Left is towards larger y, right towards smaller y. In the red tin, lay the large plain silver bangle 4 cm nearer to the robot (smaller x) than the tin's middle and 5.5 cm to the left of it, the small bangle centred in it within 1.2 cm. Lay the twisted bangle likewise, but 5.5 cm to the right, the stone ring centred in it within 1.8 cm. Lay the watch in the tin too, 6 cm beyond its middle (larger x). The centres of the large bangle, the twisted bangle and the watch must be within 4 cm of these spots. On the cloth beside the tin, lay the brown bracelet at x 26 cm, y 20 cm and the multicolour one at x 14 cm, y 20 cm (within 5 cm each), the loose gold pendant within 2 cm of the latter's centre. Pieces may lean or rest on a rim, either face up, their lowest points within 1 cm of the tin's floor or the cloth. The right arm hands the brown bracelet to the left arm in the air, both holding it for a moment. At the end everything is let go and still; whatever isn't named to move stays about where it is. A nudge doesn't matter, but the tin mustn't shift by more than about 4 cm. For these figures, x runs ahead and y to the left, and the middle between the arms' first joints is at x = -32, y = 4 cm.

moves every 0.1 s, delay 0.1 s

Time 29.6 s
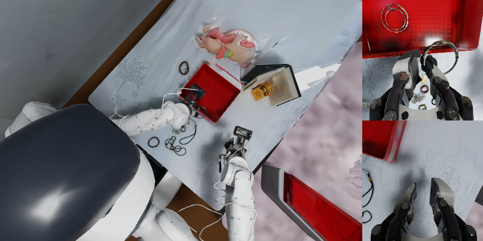C583 R563739258521579558594501466021e544671145 L521753300541587527575485436007e418713266

L535540530492504509493e548467538
L519544519492503508493e534472532
L510535517496502507494
L505525508498501504494
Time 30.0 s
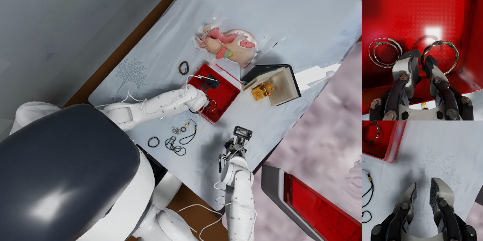C583 R563739258521579558594501466021e544671145 L533765309534593516573485433007e435703278

L502517502
L500508500500500500514
L500502500500500500513e498499508
L501500500500500500511e498499508
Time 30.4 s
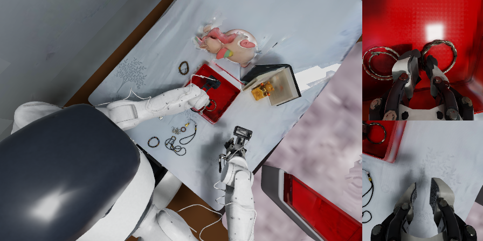C583 R563739258521579558594501466021e544671145 L534773311531594513573485433013e440699280

L499500504
hold
hold
hold
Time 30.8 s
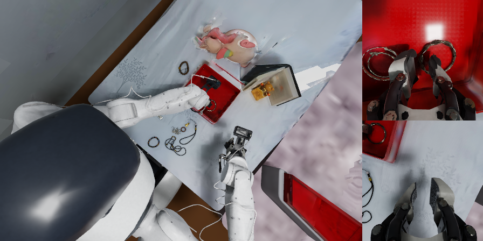C583 R563739258521579558594501466021e543672145 L534773311531594514573486433019e438700282

R486505504499504500500 L493487505
R473509508499507501500 L487475508
R450514514499510503510 L473468518502500497500
R442517516498514503510 L459468524503500496500
R431519521500514503517 L450469528503499497500e447519524
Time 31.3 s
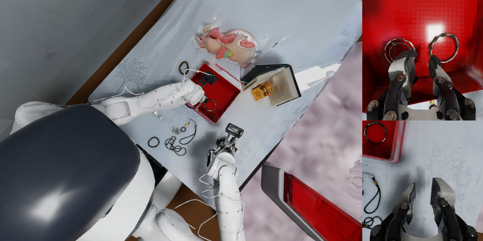C583 R552743260529581552588499452027e540683150 L526763316532594514572486433019e430704285

R432518522502514502511 L451468527503500497500e449511526
R431519521501514503507e435575537 L449470530505503497500
R430522518499515504500 L447474530505504497500
R431524515496518506500e386562537 L445479532507507497500
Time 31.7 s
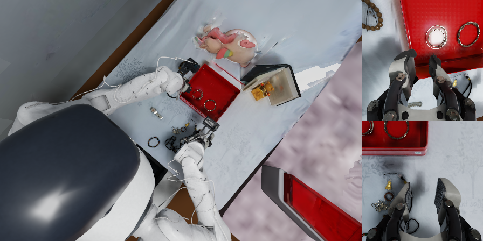C583 R529750268539580546577500436041e524707164 L505751327536592518570486430019e408709294

R426526515494519509500e351545539 L444483533508511497500
R436522512494516509500e368522534 L442486533510512496500e431488517
R448520506494513509500e406502525 L441486534511512495500e427481514
R474511502497506505500 L441488533511512496500
